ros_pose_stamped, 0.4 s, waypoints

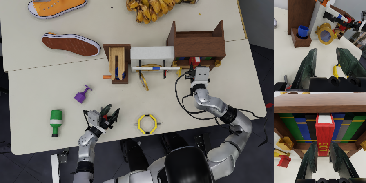R 386 -179 161, 93 -16 -34, -17 -98 -1, 22. L 284 183 130, 66 -73 -16, -63 -66 42, 41. Camera 140 118 1106, 19 -4 -98, -21 -98 0
right_pose: {position: {x: 0.3855, y: -0.1791, z: 0.1611}, orientation: {x: 0.816, y: -0.074, z: 0.572, w: 0.047}}
right_gripper: {position: 0.0220}
left_pose: {position: {x: 0.2838, y: 0.1830, z: 0.1301}, orientation: {x: 0.745, y: -0.151, z: 0.523, w: 0.385}}
left_gripper: {position: 0.0408}

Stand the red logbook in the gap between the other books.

right_pose: {position: {x: 0.3976, y: -0.1816, z: 0.1607}, orientation: {x: 0.815, y: -0.074, z: 0.573, w: 0.046}}
right_gripper: {position: 0.0041}
left_pose: {position: {x: 0.2837, y: 0.1828, z: 0.1302}, orientation: {x: 0.745, y: -0.150, z: 0.523, w: 0.386}}
left_gripper: {position: 0.0415}
